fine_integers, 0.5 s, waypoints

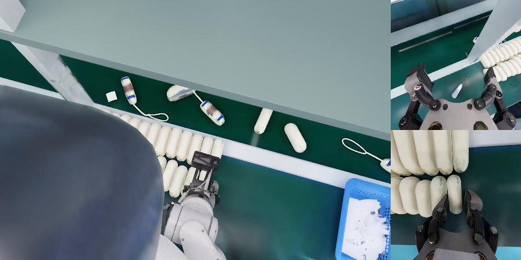R 270 -92 33, 50 0 -87, -2 -100 -1, 36. L 362 448 232, 77 -31 -57, -37 -93 1, 121. Camera 149 -101 961, 28 8 -96, 27 -96 0
27041,-9248,3279,-30271,348,-8113,3573,36172,44839,23171,25839,-4871,13595,12060

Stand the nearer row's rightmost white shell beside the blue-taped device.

27025,-9289,3178,-30316,352,-8093,0,36172,44839,23171,25839,-4872,13595,12060
